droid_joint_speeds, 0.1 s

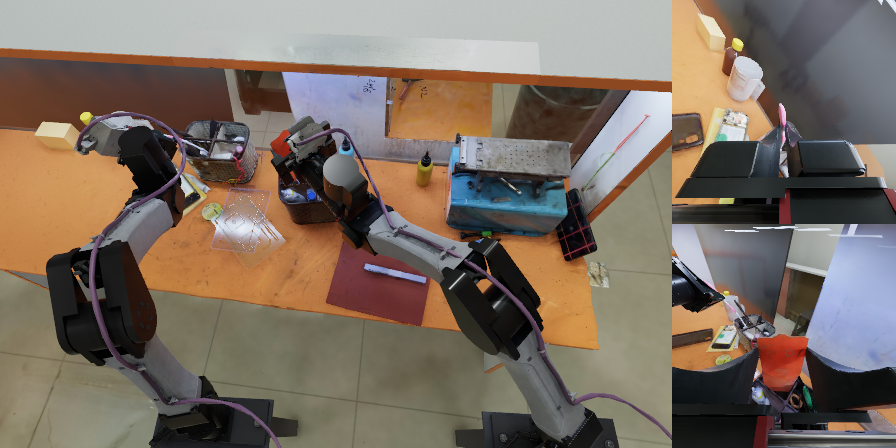R joints 46 137 105 39 6 -7, 499 178 226, 75 64 13, 63 -76 11, 72. L joints 13 108 70 30 -24 -41, 540 481 206, 80 59 -14, 54 -58 61, 6. Camera -2 4 854, 45 10 -89, 6 -99 -8

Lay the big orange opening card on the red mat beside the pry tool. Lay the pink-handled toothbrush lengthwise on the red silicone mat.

[0.01, -0.22, -0.23, 0.33, -0.01, -0.05, 0.64, 0.03, -0.06, 0.07, -0.02, 0.04, 0.00, 1.00]
